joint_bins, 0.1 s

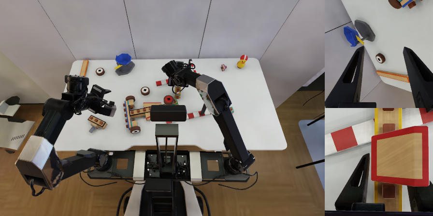R joints 40 136 -110 38 -21 38, 430 -55 41, 54 -4 -84, -7 -100 0, 42. L joints -9 68 -66 47 -11 107, 222 265 217, 62 -29 -73, -62 40 -68, 48. Camera -173 1 859, 47 3 -88, 3 -100 -2

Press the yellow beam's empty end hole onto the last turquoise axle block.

127 126 134 123 129 128 112 128 128 128 128 128 128 129
